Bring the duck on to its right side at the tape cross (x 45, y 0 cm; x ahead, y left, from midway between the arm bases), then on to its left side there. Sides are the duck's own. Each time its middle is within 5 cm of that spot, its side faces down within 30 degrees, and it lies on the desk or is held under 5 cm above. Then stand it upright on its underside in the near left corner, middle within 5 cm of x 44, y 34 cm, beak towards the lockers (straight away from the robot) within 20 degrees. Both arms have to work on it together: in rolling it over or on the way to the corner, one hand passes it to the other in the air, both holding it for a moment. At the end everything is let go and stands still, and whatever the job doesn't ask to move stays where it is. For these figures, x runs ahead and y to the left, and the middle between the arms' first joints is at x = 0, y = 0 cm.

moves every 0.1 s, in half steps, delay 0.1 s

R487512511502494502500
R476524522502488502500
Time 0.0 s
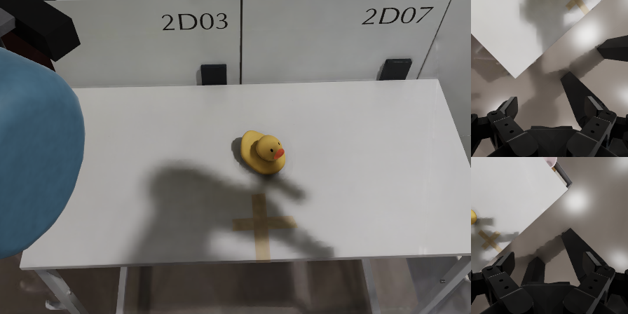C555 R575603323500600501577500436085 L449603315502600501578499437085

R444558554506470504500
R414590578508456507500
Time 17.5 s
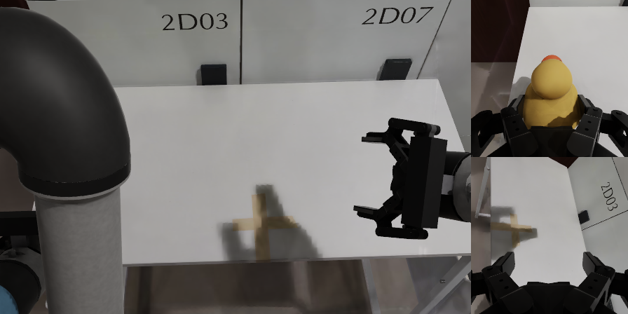C555 R542641341448566554512443581085 L427687345497565576600500504064

L496506502
hold
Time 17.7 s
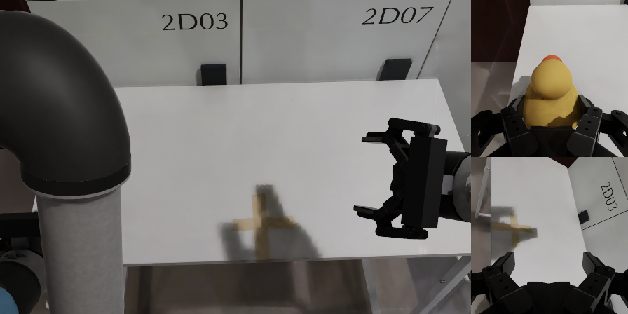C555 R542641341448566554512443581085 L427687345497565576600500504064

hold
hold
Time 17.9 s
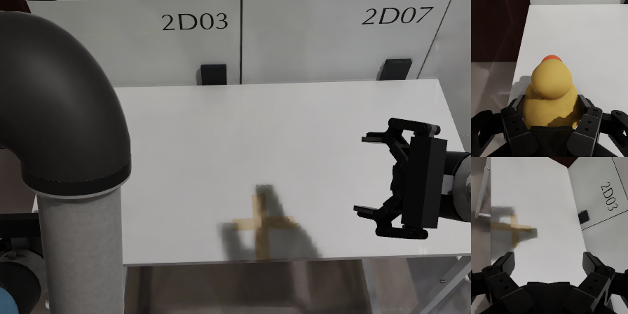C555 R542641341448566554512443581085 L427688345497565576600500504064

hold
hold
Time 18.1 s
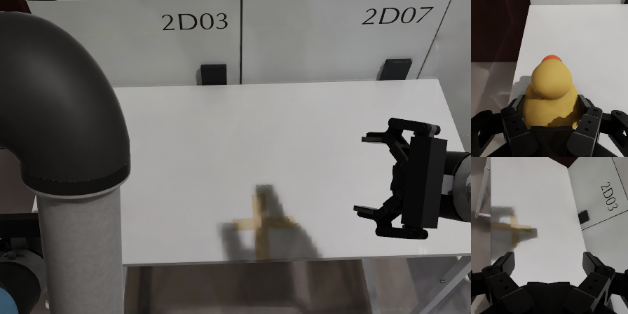C555 R542641341448566554512443581085 L427688345497565576600500504064

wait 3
L500502500
L500504500
L500506500
L500508500
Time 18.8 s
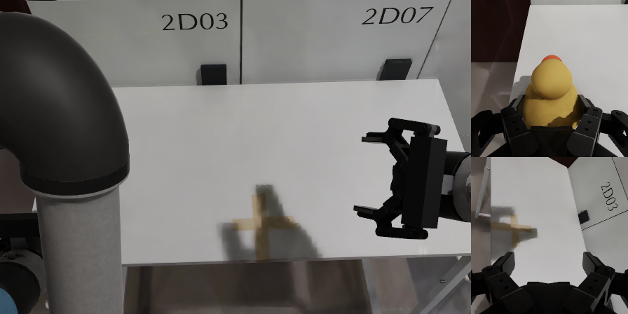C555 R542641341448566554512443581085 L427688345497565576600500504064

L500506500
L500508500
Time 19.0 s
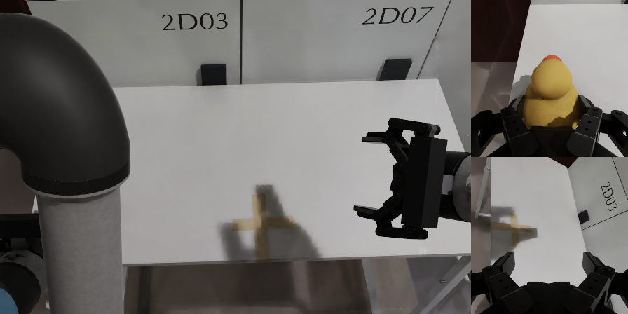C555 R542641341448566554512443581085 L427688345497565576600500504064

L500508500
L500506500
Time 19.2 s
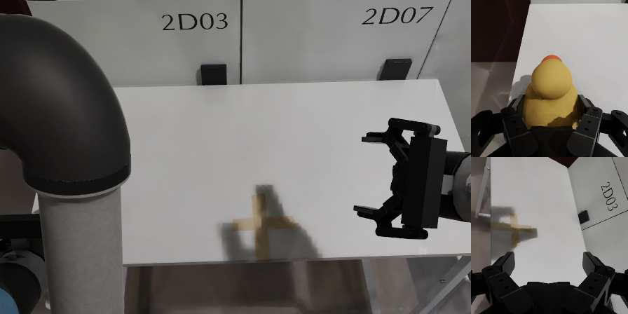C555 R542641341448566554512443581085 L427689345497565576600500504064

L500508500
L500508500
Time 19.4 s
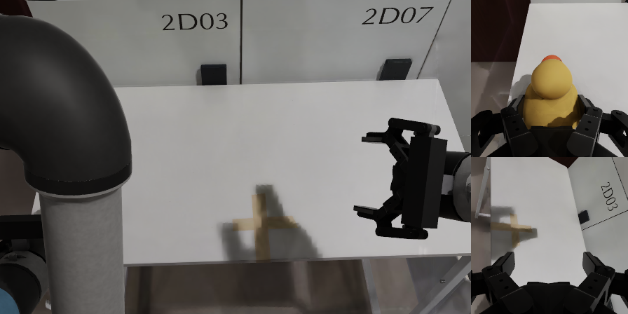C555 R542641341448566554512443581085 L427689345497565576600500504064

L500506500
L500508500
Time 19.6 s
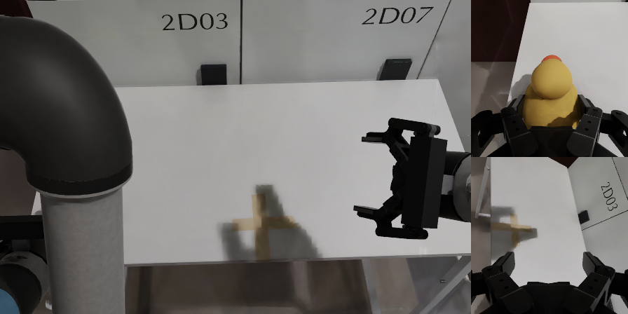C555 R542641341448566554512443581085 L427689345497565576600500504064

L500508500
L500506500
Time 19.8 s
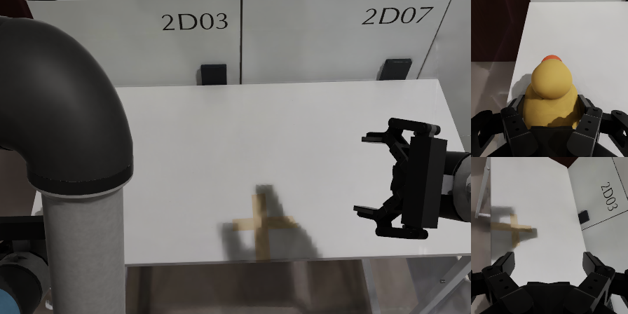C555 R542641341448566554512443581085 L427690345497565576600500504064

L500500500
hold
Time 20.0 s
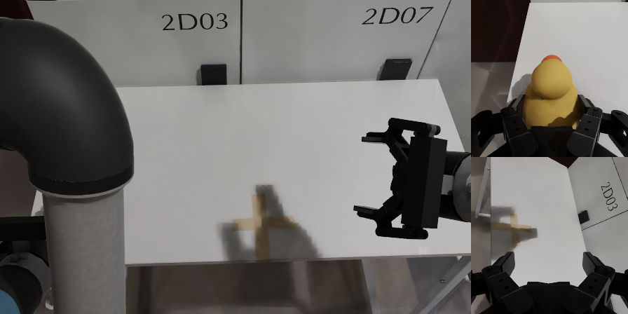C555 R542641341448566554512443581085 L427690345497565576600500504064

L500498498
hold
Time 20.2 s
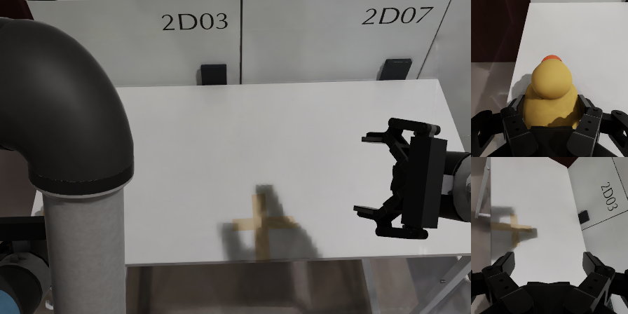C555 R542641341448566554512443581085 L427690345497565576600500504064

L500496496
L500496496
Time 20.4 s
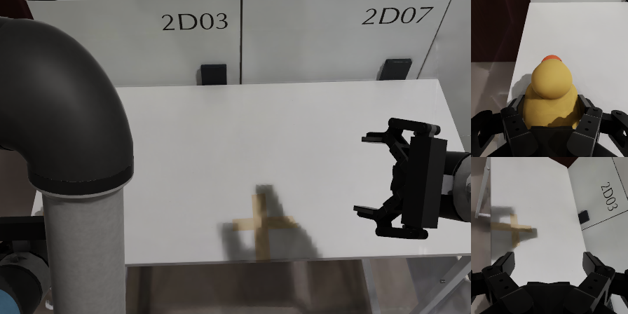C555 R542641341448566554512443581085 L427690345497565576600500504064

L500494498500500500521
L500494498500500500521
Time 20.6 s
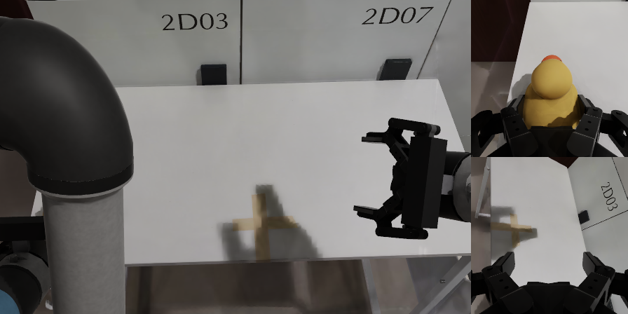C555 R542641341448566554512443581085 L427690345497565576600500504064

L500490500500500500521
L500486500500500500521
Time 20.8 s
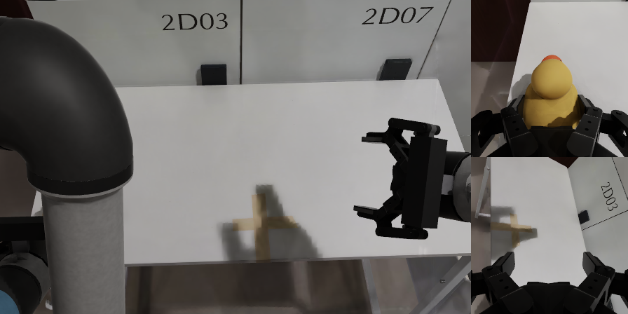C555 R542641341448566554512443581085 L427690345497565576600500504067

L500470498500500500515
L500456496
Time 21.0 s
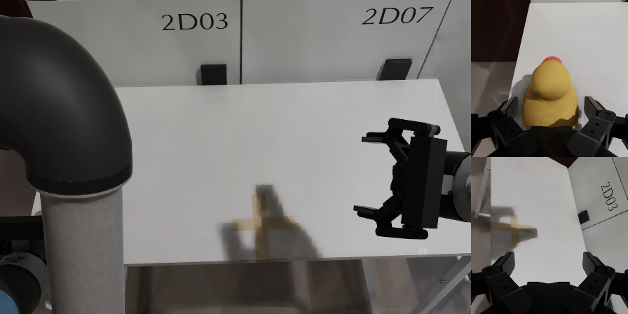C555 R542641341448566554512443581085 L427689345497565576600500504084

L501434490
L501418484
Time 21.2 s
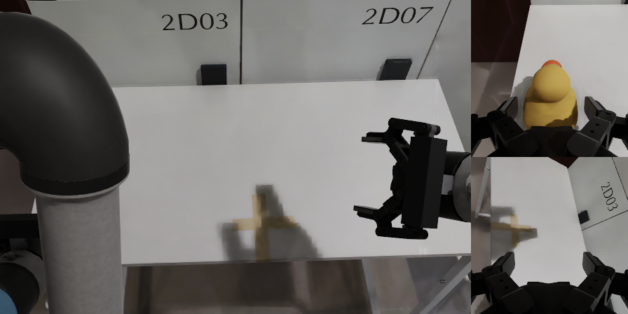C555 R542641341448566554512443581085 L427687345497565576600500504085

L502402476
L502394470
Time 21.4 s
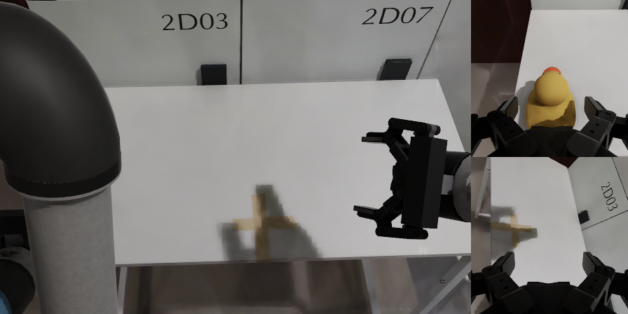C555 R542641341448566554512443581085 L427682344497565576600500504085

L502406472
L502422474
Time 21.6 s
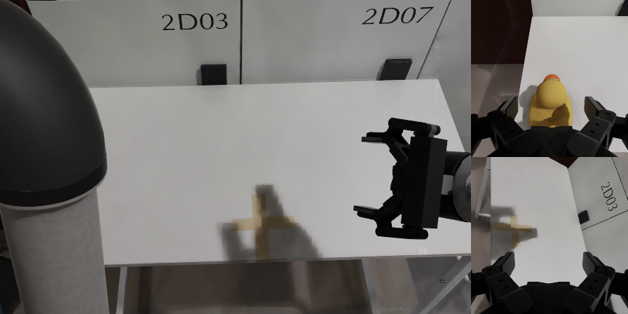C555 R542641341448566554512443581085 L427676343497565576600500504085

L501446482
L503466488
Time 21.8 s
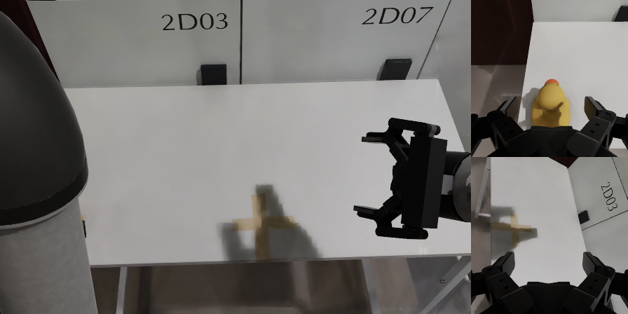C555 R542641341448566554512443581085 L427671341497565576600500504085

L503482492
L502490496
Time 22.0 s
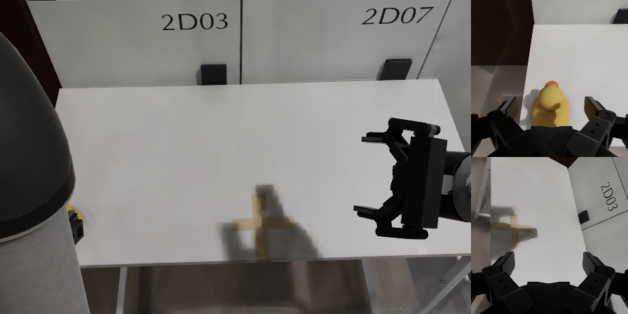C555 R542641341448566554512443581085 L427669340497565576600500504085

L502494498
hold
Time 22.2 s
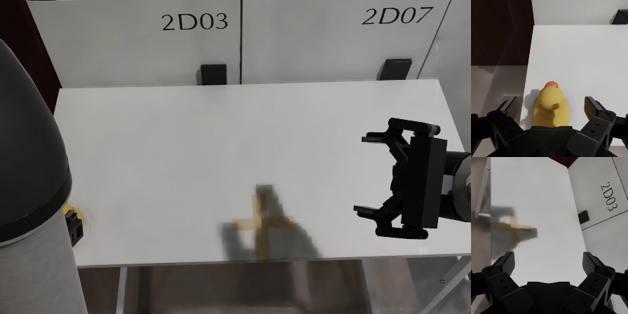C555 R542641341448566554512443581085 L427668340497565576600500504085

hold
hold
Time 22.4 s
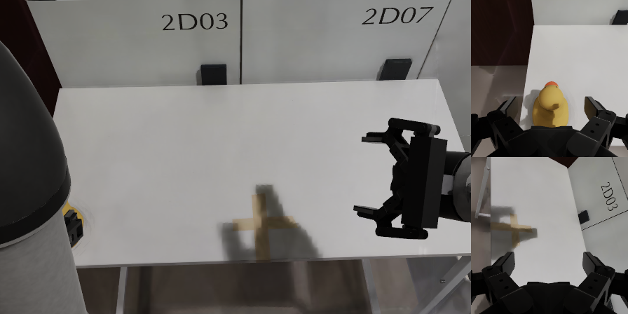C555 R542641341448566554512443581085 L427668340497565576600500504085

hold
hold
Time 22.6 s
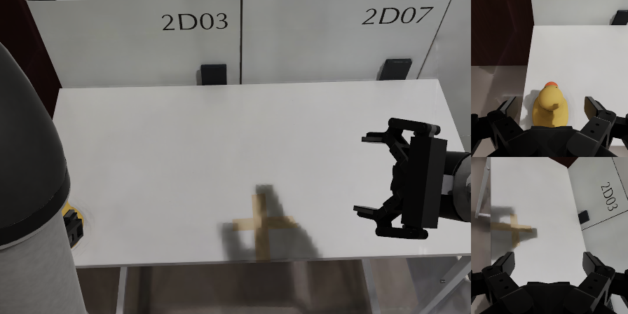C555 R542641341448566554512443581085 L427668340497565576600500504085

hold
hold
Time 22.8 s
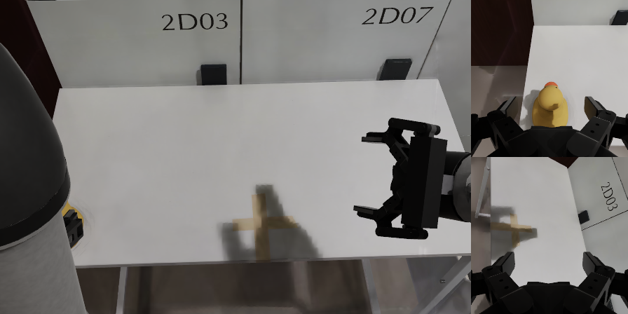C555 R542641341448566554512443581085 L427668340497565576600500504085

hold
hold
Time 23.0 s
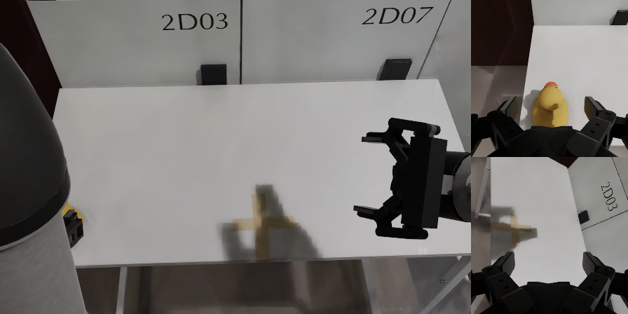C555 R542641341448566554512443581085 L427668340497565576600500504085

hold
hold
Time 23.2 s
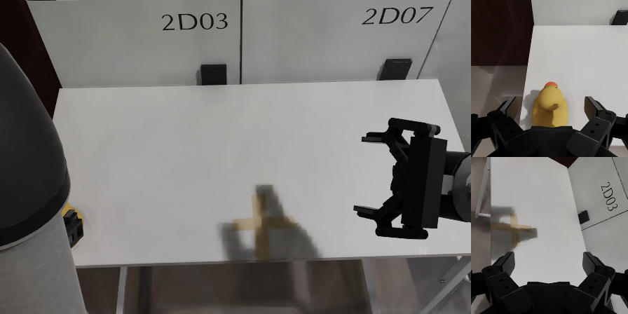C555 R542641341448566554512443581085 L427668340497565576600500504085

hold
hold
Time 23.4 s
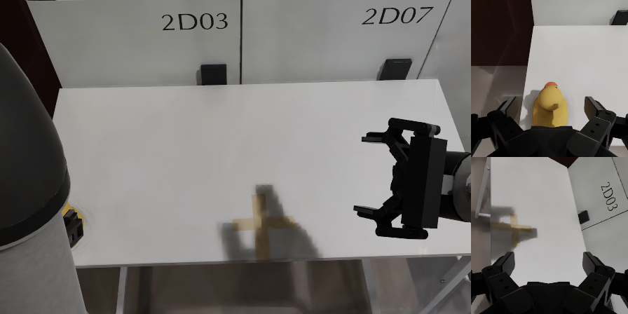C555 R542641341448566554512443581085 L427668340497565576600500504085

hold
hold
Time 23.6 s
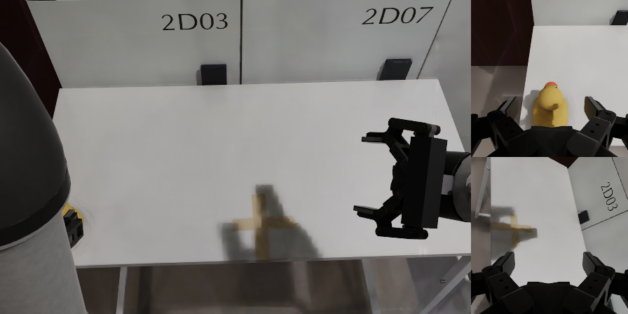C555 R542641341448566554512443581085 L427668340497565576600500504085

hold
hold
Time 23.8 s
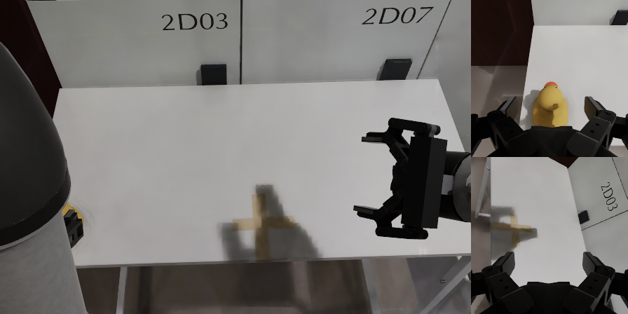C555 R542641341448566554512443581085 L427668340497565576600500504085

done
